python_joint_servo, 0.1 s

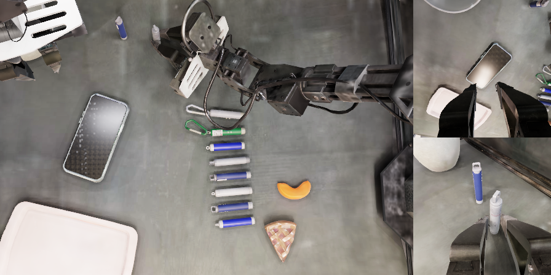R joints -29 34 24 0 -39 0, 287 38 31, 46 81 -35, 87 -49 1, 12. L joints 31 -3 9 1 84 -83, 167 183 202, 0 2 -100, 37 -93 -2, 25. Camera -3 1 701, 16 -7 -98, 0 -100 7
right.servo_j([-0.502, 0.600, 0.414, 0.007, -0.674, 0.007])
right.gripper.move(0.012)
left.servo_j([0.540, -0.052, 0.157, 0.021, 1.471, -1.445])
left.gripper.move(0.025)

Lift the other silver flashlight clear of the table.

right.servo_j([-0.502, 0.593, 0.415, 0.007, -0.669, 0.006])
right.gripper.move(0.000)
left.gripper.move(0.026)
